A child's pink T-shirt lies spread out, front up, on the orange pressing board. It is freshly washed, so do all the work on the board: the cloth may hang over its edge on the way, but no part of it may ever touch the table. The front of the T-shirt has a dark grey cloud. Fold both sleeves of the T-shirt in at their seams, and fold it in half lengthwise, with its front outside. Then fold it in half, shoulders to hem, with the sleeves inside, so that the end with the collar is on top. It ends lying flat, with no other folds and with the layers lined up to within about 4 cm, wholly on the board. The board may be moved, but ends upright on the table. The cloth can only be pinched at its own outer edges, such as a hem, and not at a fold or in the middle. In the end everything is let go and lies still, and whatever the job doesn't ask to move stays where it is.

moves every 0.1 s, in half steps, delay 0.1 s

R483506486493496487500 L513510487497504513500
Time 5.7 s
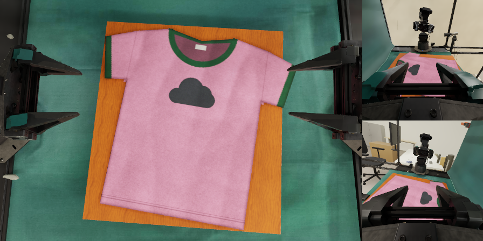C579 R540622286400503499498484599065 L457629287600503500500496400064

R464512472484492475500 L527520475494510523500
R436526439473486453494 L546534445493518545494
R416534416465484437494 L558544423491524559494
R415552392462488422491 L554558402493526573491
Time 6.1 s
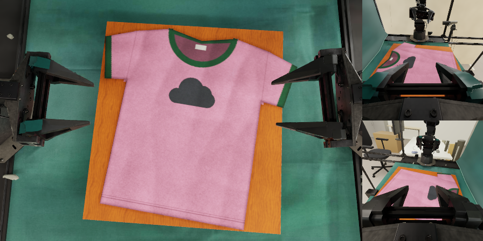C579 R530629278405529490489500599060 L463637280595529492494491401059

R420562381467494413494 L546568393495524580494
R438572372482498412492 L530572391504522582492
R453576369487504413495 L517572391510520581494
R476580369497512414492 L497570394515518581492
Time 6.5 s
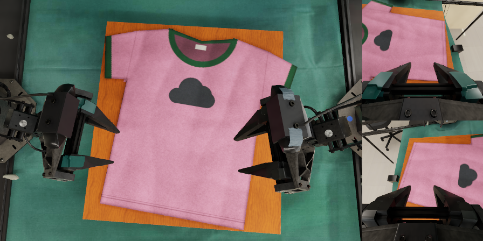C579 R518645257435574481497523597050 L468653262566573481489485402049

R492582369506518415494 L485568396519516579494
R510574381516520428493 L473556408524512570493
R520564394521520438495 L468546418527510562495
R522540423521516458495 L471528439524508544495
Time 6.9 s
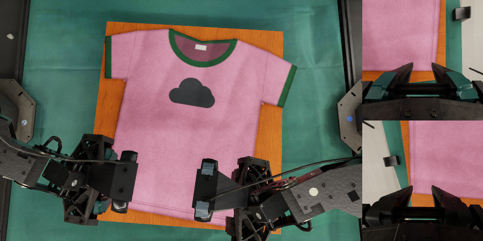C579 R519664236478597494520511597041 L462666246523597491488493401040

R519522444517512472500 L478514457519506530500
R508498471509506489500 L490500477509504515500
R500486487 L500488487
R497476495 L503484492
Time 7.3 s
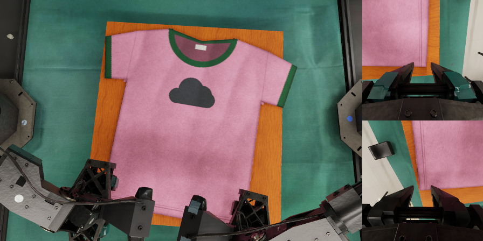C579 R522670230493600503526499597038 L458670242508600499486500401038

R495474496 L503482492
R497474495498500506500 L503482492
R497474495498500506500 L503482492
R497478498 L504484495
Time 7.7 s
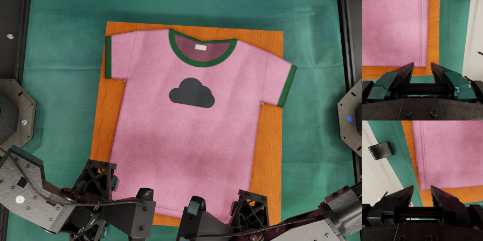C579 R521669230493600503526499597038 L459670242508600499486500401038

R498480496 L502486497
R498484499 L501490498
R500490497 L501492498
R500496500
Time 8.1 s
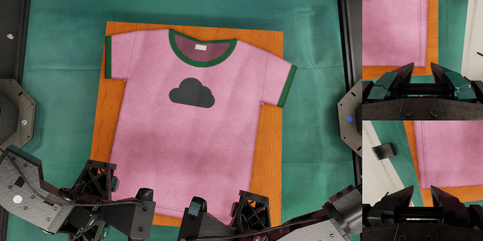C579 R521667229491600503526500597038 L459669241509600498486499401038

hold
hold
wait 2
R500516500500490500500 L501514496
R502532501500480500500 L503530492
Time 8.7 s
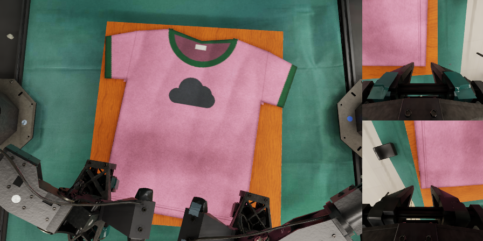C579 R521667229490599502524501597038 L459668241510599498486499401038

R503542502501486498500 L501540493
R506544502500494497500 L494552501
R505542504 L493548505
R506542505504498495500 L492542507
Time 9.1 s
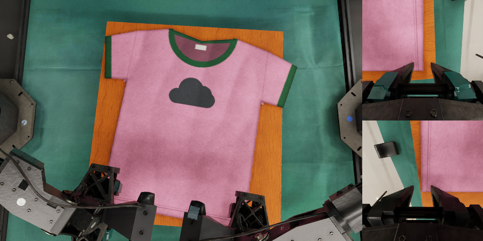C579 R521671228488599500518503598038 L461672239512599496485498401038

R503532505504500495488 L492530507505498504488
R505526507504500495488 L492524507505498504488
R506520505504500495468 L492520507503498505468
R505518507504500495473 L492520507503500505473
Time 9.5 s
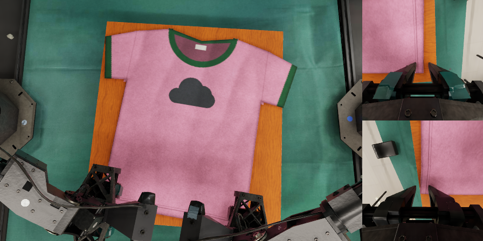C579 R521672228488599500518502598013 L461674239512599497485498401013

R505518507504500495487 L491520508503500505487
R505518507504500495490 L493514505502498504489
R506518505502500494490 L493510505502498504489
R506516505502500494490 L493510505502500504489
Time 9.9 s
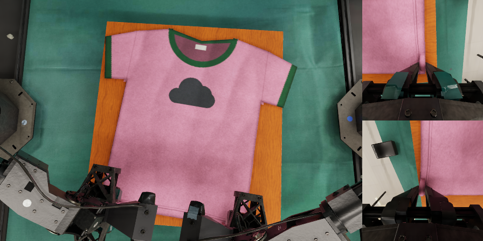C579 R521673228489599500518502598011 L460675239511599497485499401011

R505514507 L496510505
R503514505 L495510503
R503514505 L495508503
R503514502 L495508503
R502514504 L495508503
R503514505 L495508503
R503514505 L495508503
R503514505 L495508503
R503514505 L495508503
R503514505 L495508503
R503506505 L495504503
R503500505 L495500503
R503476505502498497490 L496476502502498501490
R505454507503496500490 L496450499503496500490
R503406505499494504490 L501400493498494496490
R503358502495490509490 L508356483495492491490
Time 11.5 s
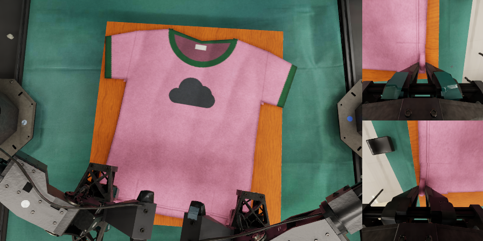C579 R523668230492600503516498599011 L458670240508600500488501401011

R508324499487490513490 L512326479487490490490
R512314497483490515490 L511314476483490489490
R514310496475492516490 L511310476471490488490
R512308497466494517490 L511308476463490489490
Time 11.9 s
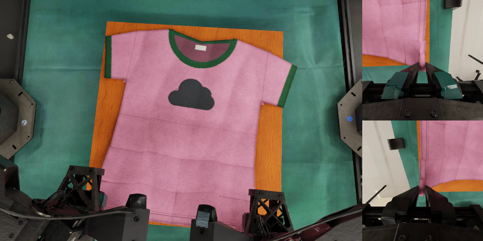C579 R524644229487599497510505599011 L460645237511599494493495400011

R511310496454496517490 L510306477450490489490
R510310497444496517490 L508306481442488490490
R507312488430498518491 L504306475430490488491
R509310479421502519495 L504306470422490487494
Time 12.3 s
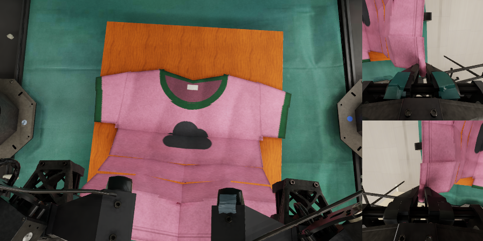C579 R526610227480591464506538592007 L462612230517591463500462407007

R506312469418506520495 L500306464416490487494
R504312462415508520495 L497306465414490486494
R504332462422508518495 L494326469423492488494
R502350468432508515495 L493344474431494487494
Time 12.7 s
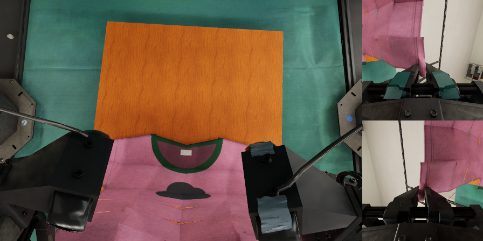C579 R526581221470563428505576564007 L464583223524563426504424436007

R501374473444510512495 L490368480445496489494
R500388477453512511495 L491382485453496488494
R504420485464510513495 L491414495465496490494
R505446494473510512495 L490440503472496491494
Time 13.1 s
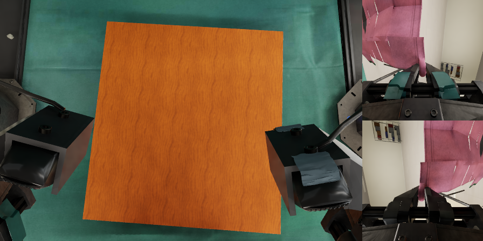C579 R525565217461539416505591540007 L464566218528540413504409459007

R511482519484504508495 L492472529482498491494
R511506541492500504495 L496498550491500493494
R506506561 L499500566494498495494
R504498567 L498494564
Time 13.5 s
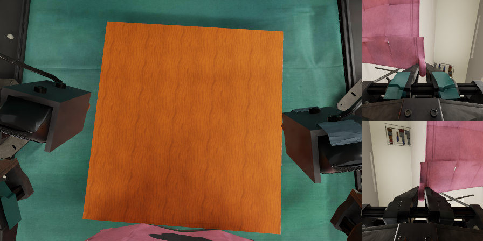C579 R526564222459533415504594535007 L464565225530534411503406466006

R505492542 L493488541
R506490518 L491486518499502494494
R507494523 L491488524499502494494
R505498542 L492488542501502493494
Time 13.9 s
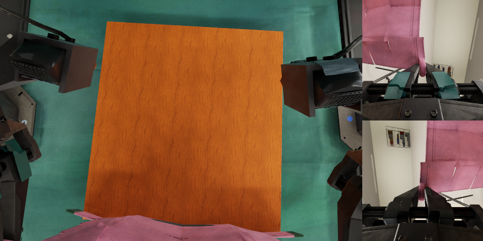C579 R527565228459533415504594534007 L464566231530534411504406466006

R505512581503500502495 L497504579503502492494
R508524603507500501495 L500518604508502493494
R507554610510498500495 L500548610511502496494
R509578604513496500495 L501572605512504497494
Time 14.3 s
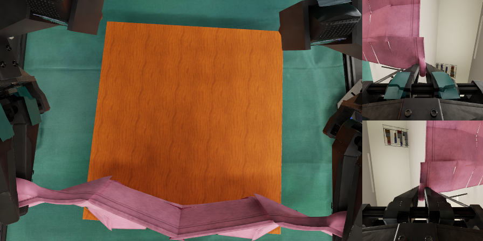C579 R527570244459537417504592539007 L465571247530538413502408461006

R510594600515494497495 L500588600514506498494
R510596597514494496495 L500592597516508500494
R510596597518492496495 L504598598520508500494
R507598597522494495495 L506600599523506500494
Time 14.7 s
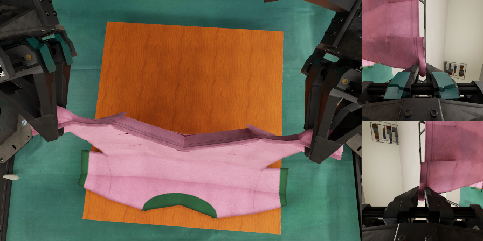C579 R529588262463548420504587550007 L465589265526548416501413450006

R506600599526494493495 L505600601528506499494
R505602601529496492495 L505600601531504499494
R505602603531496494495 L505598603533504500494
R505604603531496494495 L507598605532506502494
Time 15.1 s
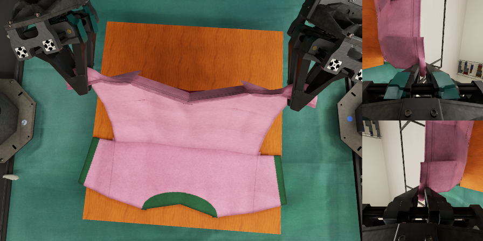C579 R531606280467563430505575566007 L466607283523564427499425434006

R504602605530496491495 L507598605533506503494
R504602605530494491495 L507598605533506503494
R502602604533494490495 L508598603536504503494
R502602604534496489495 L509598604538504504494
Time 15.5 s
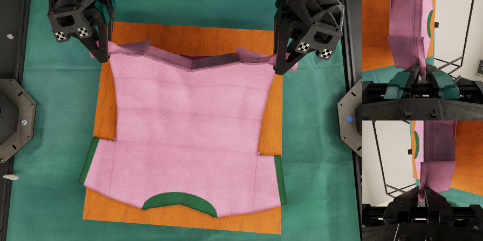C579 R532624298474578444505559580007 L467626301518579441498440420006

R501602605536496487495 L509598604539506505494
R503602606534496486495 L511598605538506507494
R503594606523496487495 L510588607528504507494
R503584606514496488495 L509576604518504506494
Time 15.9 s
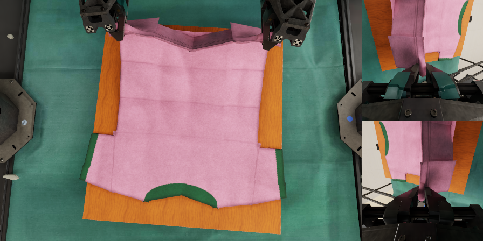C579 R532642315483590460506541591007 L469645319511590459497459409006

R502566591509498492495 L508558593510502503494
R499548578507500498495 L510540581509502502494
R496534560506500499495 L510526564507502498494
R498526552 L510518551507502498494
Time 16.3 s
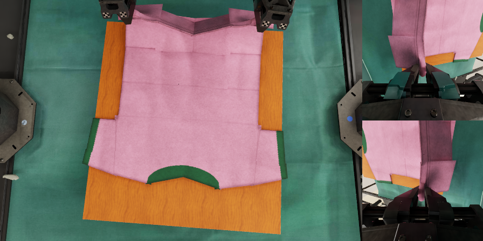C579 R534654329488593464507537593007 L469656333506593463498463407007

R495512532 L507504533505500497494
R496502518 L505494519
R494496508500500503527 L507486511502500494526
R495492506500500503527 L505486509502500494526
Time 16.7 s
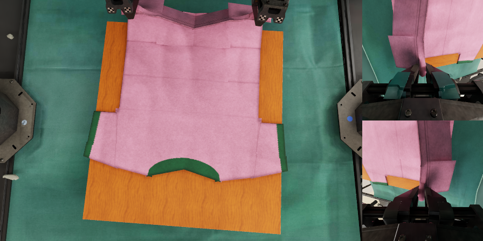C579 R534656332489593465507536593014 L469658336505593464498464407013

R493484505500500503524 L505476509502500494524
R493478505500500503508 L504470508502500494508
R500468484502488504500 L497460488503512492500
R503460464503476505500 L492452468506524492500
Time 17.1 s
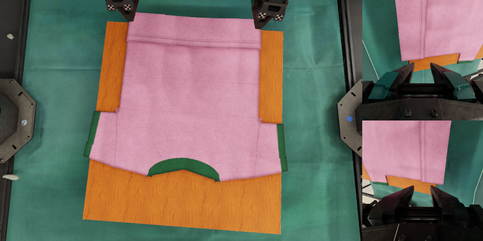C579 R534654332489593465506536593037 L469657337505593464496464407036

R510468416511450509500 L479458420510550487500
R512482372516428512500 L467476377514572486500
R519502344517416511500 L462496348517586485500
R522514336517412511500 L459508343517588485500
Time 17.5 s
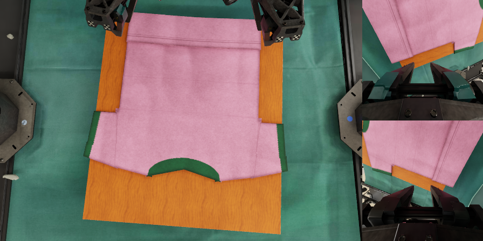C579 R536651314496595470468528591037 L465653320499595470459472413036

R525522339517412511500 L455518344517588485500
R525528339517412511500 L452522348517586485500
R525530342517416511500 L452528348516584487500
R525534342517418511500 L454532349514582486500
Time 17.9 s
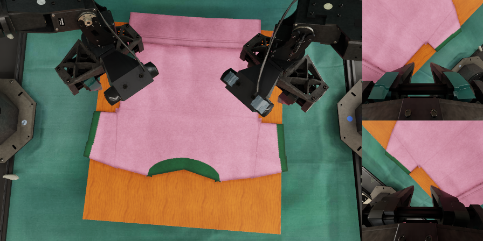C579 R540655285504598481424515563037 L458658294493598482418484446036

R526538345515418510500 L454534349514582486500
R526540345517416508500 L452534350514582486500
R525542355517420508500 L455536360514580488500
R525546365515426507500 L458536370514576488500
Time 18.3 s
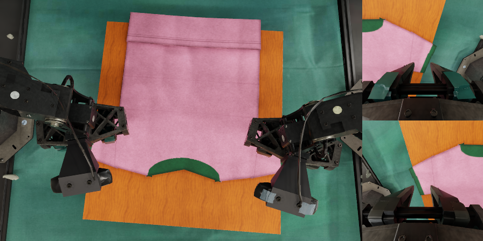C579 R545661257503600493402505518037 L452664268495600494400495492036

R519538398512442504500 L468530401512558491500
R513530426510458503500 L476526430508544493500
R503514461506478502500 L488518467504522498500
R499506482502490501500 L494512488502508501500
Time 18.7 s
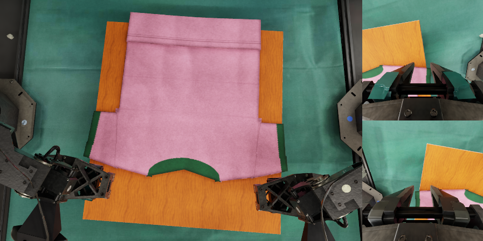C579 R548667242502600500401502490037 L448668253500600500402500522036

R498500493 L497508498
R498500496 L496506499
R498500496 L496506499
R498500496 L496506499
R498500496 L497504500
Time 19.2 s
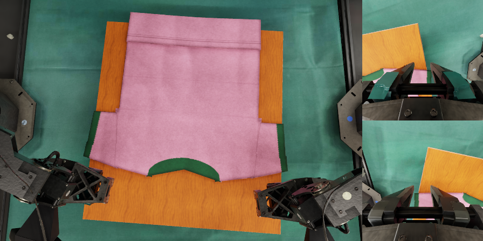C579 R548667242502600500401502488037 L448668253499600500402499522036

hold
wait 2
R498488516500516500500 L516492502500488500500
R494476533499530502500 L534484502500476500500
R483456570498560503500 L570470504501452498500
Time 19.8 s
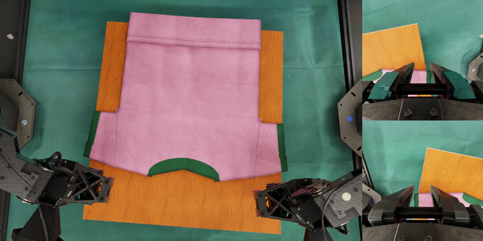C579 R548666243502600500400502494037 L449668253498600501401498517036

R475444600495582506500 L596462507500432497500
R470446622495596506500 L618462512500420497500
R471452627495602506500 L628466512500416497500
R472466633493604505500 L633474513500414497500
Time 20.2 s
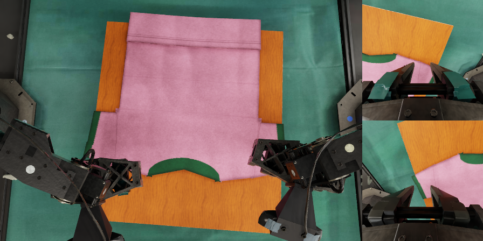C579 R542658262499600498412500547037 L466664254497600501404498471036

R473476634493604505500 L634480511500414497500
R471488637495604506500 L635486512501414496500
R471496640495604506500 L637492514499414494500
R473518629495596506500 L627506513499422494500
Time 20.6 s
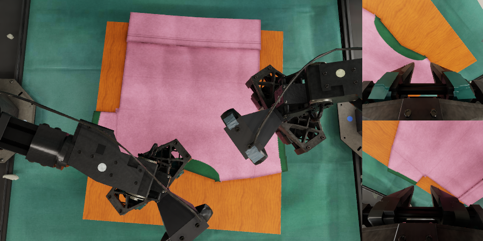C579 R536655286494600497458500591037 L488664255497600500434498425036

R474536617496590505500 L616520515499428494500
R480538586498568503500 L590516512499444494500
R486532563498548503500 L567510509499458494500
R494518536499526502500 L541492507501478493500
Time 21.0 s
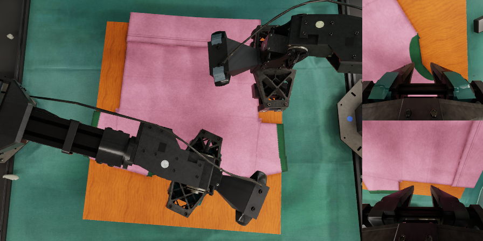C579 R532661303491600499501501600037 L503671256496600500466499406036

R500506520499514502500 L522482505501490493500
R503502510500506500500 L515476504501496493500
R502502507 L512476504499496494500
R502502507 L512474504498498493500
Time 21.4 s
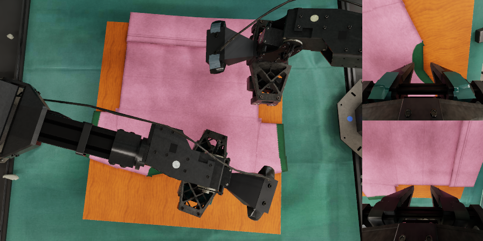C579 R532662304490600499505502600037 L504672256496600500469499405036

R501500506 L511474506499498492500
R502502507 L508476506499498494500
R502502507 L506480505
R500500503 L506482502
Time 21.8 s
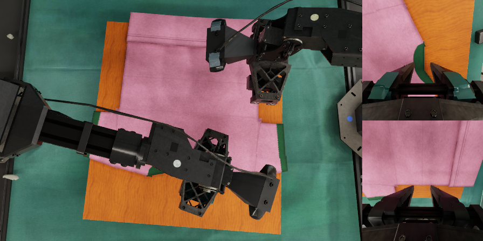C579 R532662305490600499507502600037 L505671257497600500469499405036

L502486501
L500488500
L500494500
hold
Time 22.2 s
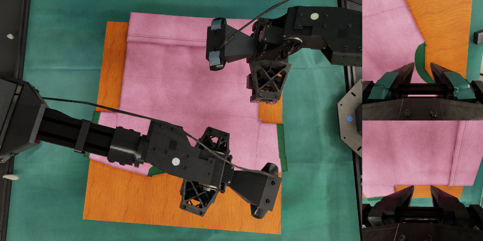C579 R532662305490600499507502600037 L505669257498600500470499405036

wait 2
L496514502
L491528505500498500500
L491538505
L492542504
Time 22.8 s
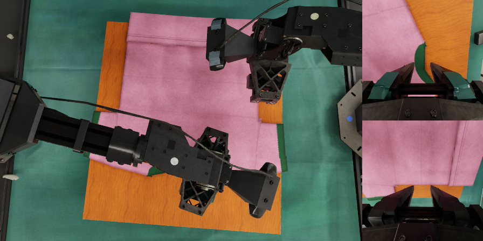C579 R532662305490600499507502600037 L505672257499600499470499405036

L493532505
L493526502
L493520502500500503489
L493516502500500503489
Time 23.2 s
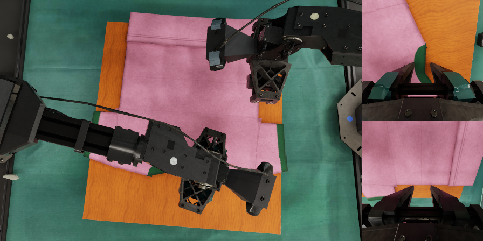C579 R532662305490600499507502600037 L505675257500600499470499405032

L493514502500500503468
L493514499500500503473
L492510497500500503487
L492504497500500503490
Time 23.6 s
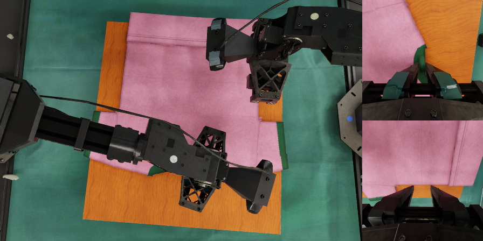C579 R532662305490600499507502600037 L505675258501600499471499404010

L493496489502500504490
L493488479500500503490
L496484456
L499486430
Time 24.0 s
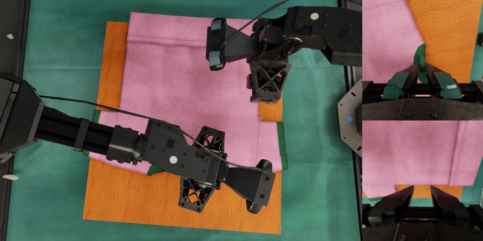C579 R532662305490600499507502600037 L505673257499600500473499404010

L497492411
L496506405
L494518404502504504490
L496522405
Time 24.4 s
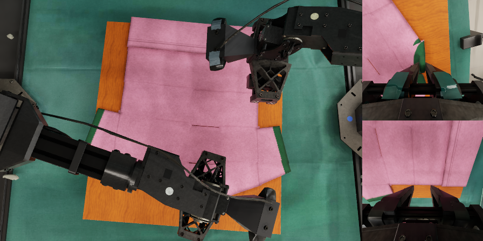C579 R532662305490600499507502600037 L505670242501600499472499404010

L496524421
L495524438
L497524488
L499520527
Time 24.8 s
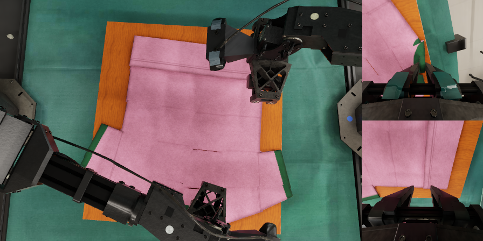C579 R532662305490600499507502600037 L504671232500600499471499404010

L499518540
L501506541
L500498526
L499500512
